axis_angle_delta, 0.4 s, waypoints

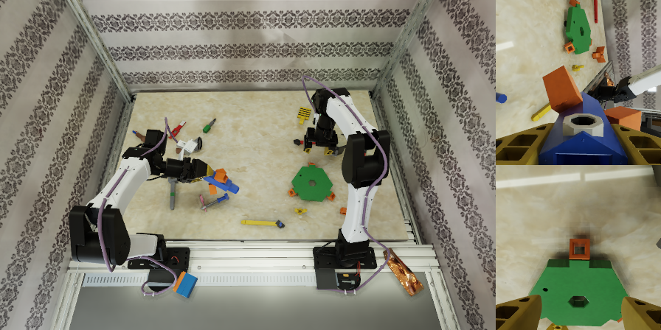R 361 -247 107, -16 3 -99, -12 -99 -1, 56. L 222 137 198, 3 -90 -43, -21 -42 88, 38. Camera -173 -11 966, 49 2 -87, 0 -100 -2

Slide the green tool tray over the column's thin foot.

right position: -0.7 0.7 -7.0; rotation: 0.13 0.99 0.07 9.9; gripper: 5.6
left position: 0.0 0.0 0.0; rotation: -0.96 0.09 -0.27 0.1; gripper: 0.0
